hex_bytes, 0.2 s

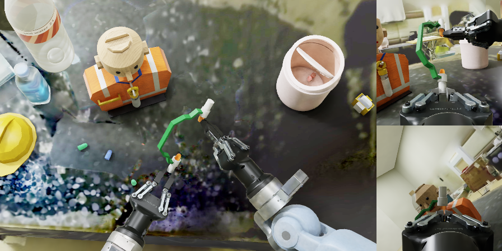R 31 1043 347, -65 -6 76, 51 71 49, 3. L -39 1143 266, 46 20 86, 86 14 -49, 15. Camera 1231, 0 95 31, 100 0 0

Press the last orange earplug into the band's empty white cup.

836809812800800800FB1800800800800800800FFF
